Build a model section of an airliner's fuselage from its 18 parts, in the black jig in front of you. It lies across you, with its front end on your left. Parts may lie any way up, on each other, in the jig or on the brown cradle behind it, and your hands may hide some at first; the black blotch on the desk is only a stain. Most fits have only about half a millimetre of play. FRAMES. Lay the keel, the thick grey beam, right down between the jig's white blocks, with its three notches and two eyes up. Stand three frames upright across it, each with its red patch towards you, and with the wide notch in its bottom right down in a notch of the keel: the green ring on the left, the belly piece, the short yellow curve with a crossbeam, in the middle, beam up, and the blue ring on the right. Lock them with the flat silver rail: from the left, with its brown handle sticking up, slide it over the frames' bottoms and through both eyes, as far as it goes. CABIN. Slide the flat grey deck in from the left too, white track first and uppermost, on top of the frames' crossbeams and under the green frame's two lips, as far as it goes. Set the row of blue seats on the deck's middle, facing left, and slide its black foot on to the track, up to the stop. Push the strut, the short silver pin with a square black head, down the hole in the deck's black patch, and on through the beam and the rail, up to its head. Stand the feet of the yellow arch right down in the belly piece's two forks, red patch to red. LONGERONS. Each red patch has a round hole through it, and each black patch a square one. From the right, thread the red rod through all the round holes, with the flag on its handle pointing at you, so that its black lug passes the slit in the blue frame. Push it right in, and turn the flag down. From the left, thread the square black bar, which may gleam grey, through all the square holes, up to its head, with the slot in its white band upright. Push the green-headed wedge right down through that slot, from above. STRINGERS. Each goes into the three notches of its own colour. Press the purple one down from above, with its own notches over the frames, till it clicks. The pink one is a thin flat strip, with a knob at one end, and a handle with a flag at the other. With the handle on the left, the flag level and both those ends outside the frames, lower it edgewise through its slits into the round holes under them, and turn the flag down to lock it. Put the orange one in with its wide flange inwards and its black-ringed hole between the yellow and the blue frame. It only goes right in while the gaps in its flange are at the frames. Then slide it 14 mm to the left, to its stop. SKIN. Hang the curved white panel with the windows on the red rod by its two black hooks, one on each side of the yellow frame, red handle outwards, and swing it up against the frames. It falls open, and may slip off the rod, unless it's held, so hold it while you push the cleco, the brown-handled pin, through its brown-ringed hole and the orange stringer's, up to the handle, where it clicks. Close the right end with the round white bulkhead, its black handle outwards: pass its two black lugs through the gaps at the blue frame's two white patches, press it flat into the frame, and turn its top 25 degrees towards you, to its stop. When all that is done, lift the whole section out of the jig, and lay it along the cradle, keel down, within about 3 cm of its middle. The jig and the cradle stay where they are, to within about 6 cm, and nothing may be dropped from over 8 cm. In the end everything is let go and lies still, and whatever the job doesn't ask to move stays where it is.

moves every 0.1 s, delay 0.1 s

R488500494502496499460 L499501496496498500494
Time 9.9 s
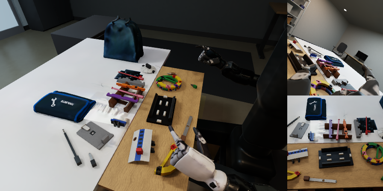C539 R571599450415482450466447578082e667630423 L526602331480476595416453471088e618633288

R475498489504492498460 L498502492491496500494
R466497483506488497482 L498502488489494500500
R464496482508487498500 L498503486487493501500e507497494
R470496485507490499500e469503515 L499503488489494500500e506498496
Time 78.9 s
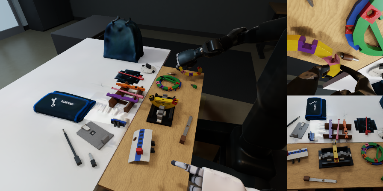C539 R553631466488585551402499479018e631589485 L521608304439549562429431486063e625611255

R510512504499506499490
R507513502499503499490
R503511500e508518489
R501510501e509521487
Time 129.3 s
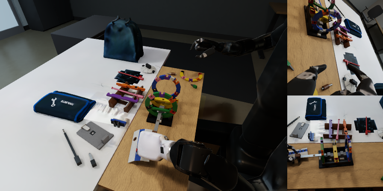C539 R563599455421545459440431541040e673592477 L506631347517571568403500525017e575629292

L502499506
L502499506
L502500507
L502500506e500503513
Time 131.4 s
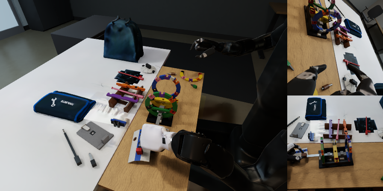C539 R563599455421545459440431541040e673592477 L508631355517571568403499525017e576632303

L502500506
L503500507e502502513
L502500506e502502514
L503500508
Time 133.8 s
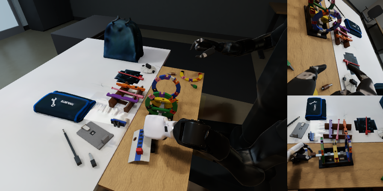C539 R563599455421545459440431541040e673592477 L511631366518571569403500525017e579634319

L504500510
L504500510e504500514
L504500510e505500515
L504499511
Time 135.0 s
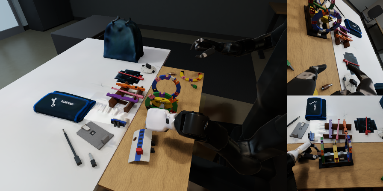C539 R563599455421545459440431541040e673592477 L513631374518571569403500526017e581633327

L502500502
L501500502
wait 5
L501500500501500500531
L501500500501500500531
L500500500500500500521
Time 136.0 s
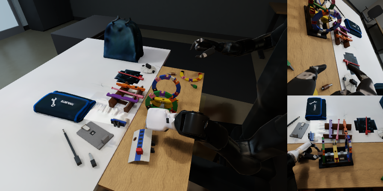C539 R563599455421545459440431541040e673592477 L514631375519569569404500527036e582633327

L498501497499499500505
L498501497
L498501498
hold
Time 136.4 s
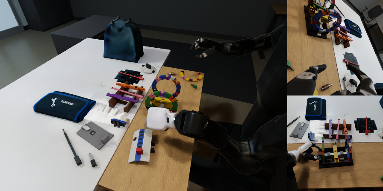C539 R563599455421545459440431541040e673592477 L513631375519570569404500527038e581633326

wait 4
L497495487
L494489475
L484488469495501503485
L477489471490502506485
L473494480485503508492
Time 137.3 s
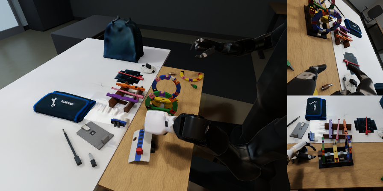C539 R563599455421545459440431541040e673592477 L510628367519572567404500527032e576632321

L471499488481504509500
L471500493481505509500
L472498496481506509500
L471498494481505510500
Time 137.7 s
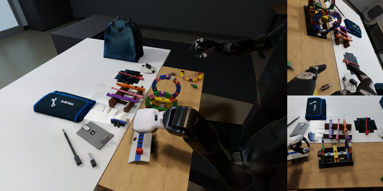C539 R563599455421545459440431541040e673592477 L500628362513587547405496532028e565627313

L471498495482506510500
L472499495482505509500
L471499494482504509500
L471498496482505509500
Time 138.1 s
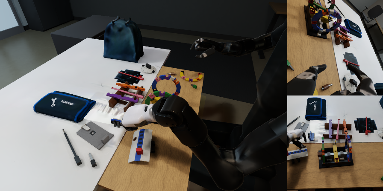C539 R563599455421545459440431541040e673592477 L489629359503598519409495540028e554621312

L471498496481505509500
L471498495481505509500
L472498496482505509500
L472499495482505509500
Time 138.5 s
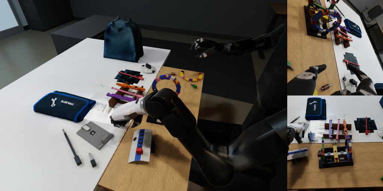C539 R563599455421545459440431541040e673592477 L478629357491599494412495548028e547615311

L472499495482505509500e481481497
L472499495482505509500e482480498
L472499493481505509500
L482499496488503505500
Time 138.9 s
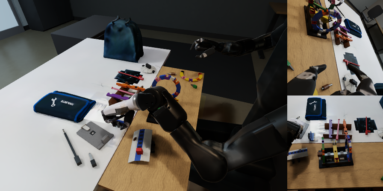C539 R563599455421545459440431541040e673592477 L467630355478593470416497554028e542609311

L486502497492502504500
L485504495492502504500
L487507494492502503500
L492504496495501502500
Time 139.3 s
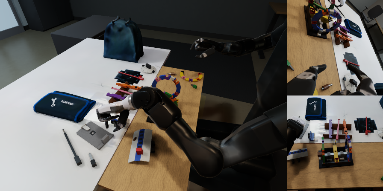C539 R563599455421545459440431541040e673592477 L462631354473588461418499557028e539606312

L496504497
L497505496
L497507495
L497508495
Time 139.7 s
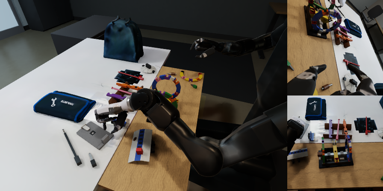C539 R563599455421545459440431541040e673592477 L461632353471587461418499557028e539606312

L497509495
L497509494
L498506495
L499504496
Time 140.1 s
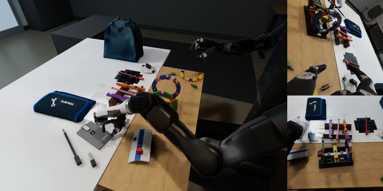C539 R563599455421545459440431541040e673592477 L460635352471587460418499557028e539606312

L500502498
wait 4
L499502499
L499504499
L499505497
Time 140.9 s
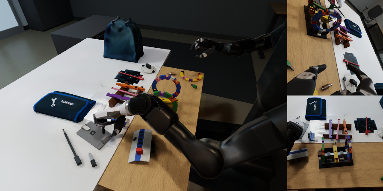C539 R563599455421545459440431541040e673592477 L460636351471587460418499557028e540607311

L499506497
L498506496
L498506496
L498506496
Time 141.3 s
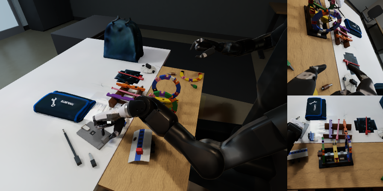C539 R563599455421545459440431541040e673592477 L459638350471587460418499558027e540607311

L499506497
L499506497
L499506497
L499504498
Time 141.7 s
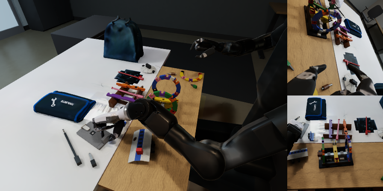C539 R563599455421545459440431541040e673592477 L459639350471587460418499558027e540607311

L499502499
hold
hold
hold
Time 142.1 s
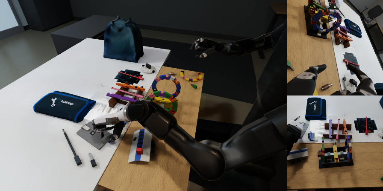C539 R563599455421545459440431541040e673592477 L458640349472587460418500557027e540607311

hold
L500500500500500500475
L500500500500500500475
L500500500500500500494
L500499500500500500494
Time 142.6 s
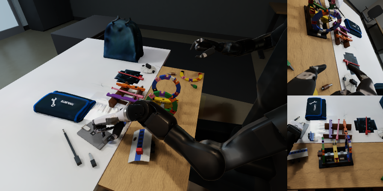C539 R563599455421545459440431541040e673592477 L458640349472587460418500557010e540607310

L500500500500500500494
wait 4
L499491500500503500494
L499483501500505500494
L496485498500511501494
L493490497501516501494
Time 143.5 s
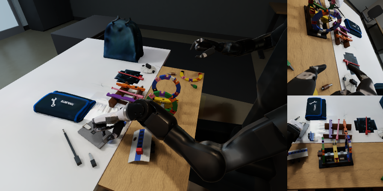C539 R563599455421545459440431541040e673592477 L458638350469587462423500564010e539606307

L492496493500517501494
L492498490499516501494
L492500491499517500494e488475472
L492499491499517500494e486470473
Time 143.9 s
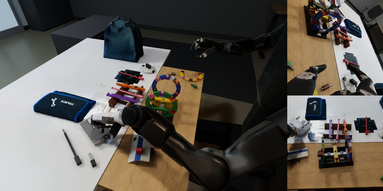C539 R563599455421545459440431541040e673592477 L457638351461588475442497581010e537601300

L489497486497515502494
L489498488498513501494
L494499494499507500494
L497502497e494486495
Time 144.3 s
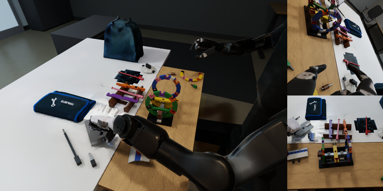C539 R563599455421545459440431541040e673592477 L454638347456587480457499590010e534594294

L499504500e494487495
L497505498
L497503497
hold
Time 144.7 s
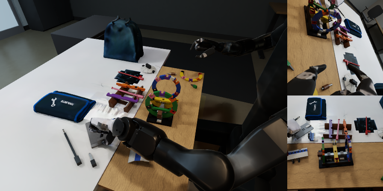C539 R563599455421545459440431541040e673592477 L454640347456587480458500591010e532591293

Le498495499
Le498495499
L499498500
hold
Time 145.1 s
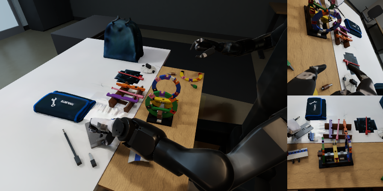C539 R563599455421545459440431541040e673592477 L454640348455587480458500591010e532590293

hold
hold
hold
hold
hold
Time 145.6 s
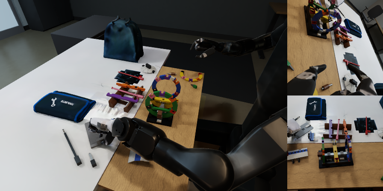C539 R563599455421545459440431541040e673592477 L453640348455587480458499591010e532590293

L500500500500500500531
L500500500500500500531
L500500500500500500520
L500501500500500500505
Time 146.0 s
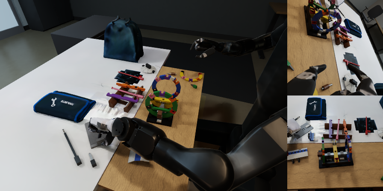C539 R563599455421545459440431541040e673592477 L453640348455587480458499591031e532590293

hold
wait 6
L507488503
L513477506
L514473506504498499512
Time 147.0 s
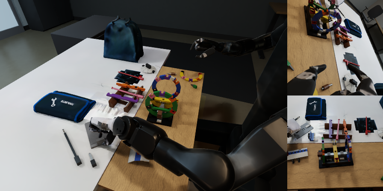C539 R563599455421545459440431541040e673592477 L456637349456587479457500590032e532589291

L511474503508494498512e500489483
L506486497511490497507e502493485
L501494492511489497500
L500499491513488495500
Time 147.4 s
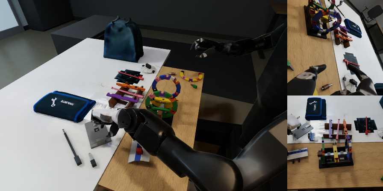C539 R563599455421545459440431541040e673592477 L458629350461591488447488584040e533588287

L502502492513487494500
L502502493513487494500
L503502495514487494500
L503503495514488494500
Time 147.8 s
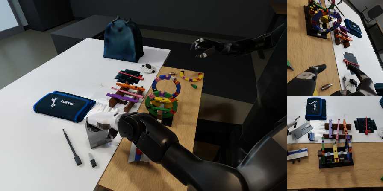C539 R563599455421545459440431541040e673592477 L457629347468595498433478571040e535591284

L504503497515488494500
L504503498515488494500
L504502498515488494500
L503502498515488494500
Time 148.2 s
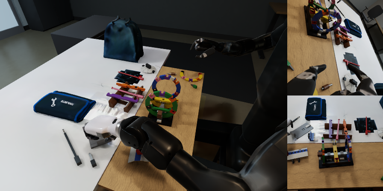C539 R563599455421545459440431541041e673592477 L458629345474596515419470550041e539597284

L503502498515488494500
L503502498515488494500e515526511
L504502498515488494500e516528515
L505503500516488493500
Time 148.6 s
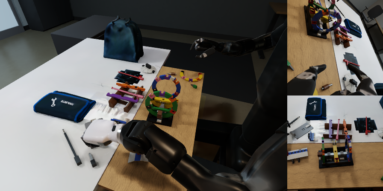C539 R563599455421545459440431541041e673592477 L457628342477592530410468528041e544604286

L505504500515488493500
L504502500515488494500e514523519
L503501500515488494500e515524523
L504502502517488494500
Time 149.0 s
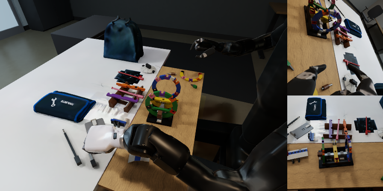C539 R563599455421545459440431541041e673592477 L458628341477587543404472506041e548612292

L504502501517488494500
L504501500516488494500e516523541
L504501501517487494500e515521548
L504500506518488494500
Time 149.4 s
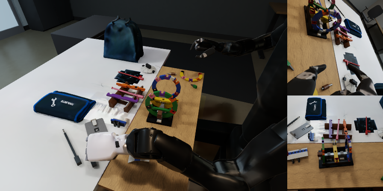C539 R563599455421545459440431541041e673592477 L458628338473579555404480483041e553619304

L504500505518489494500
L503498503517488494500
L501496503517488495500e505500551
L500500511516490496500
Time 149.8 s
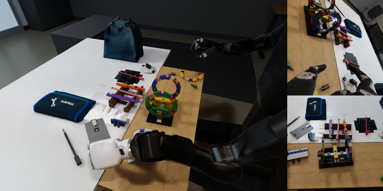C539 R563599455421545459440431541041e673592477 L459630336470571564406491466041e556622317

L498504516513493497500
L498504512507496498500
L498505508503499499500e500495522
L498504506e499494521
